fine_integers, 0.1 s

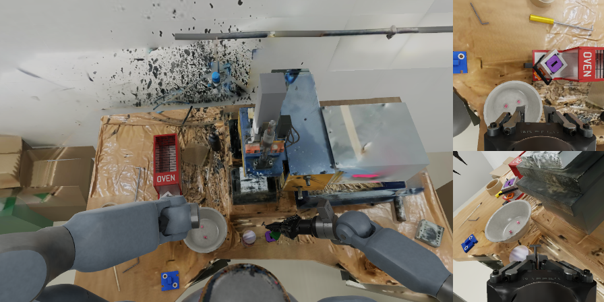R 309 -143 112, 19 78 -60, 73 -52 -45, 4. L 325 141 233, 28 3 -96, 96 3 28, 30. Camera 48 24 1187, 47 -3 -88, -5 -100 1
30862,-14277,11217,-21427,-8325,-6547,448,32528,14110,23325,20447,21164,3273,2961

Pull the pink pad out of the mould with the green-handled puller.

30093,-11990,11477,-21755,-6350,-6014,0,32512,14111,23314,20439,21167,3274,2954
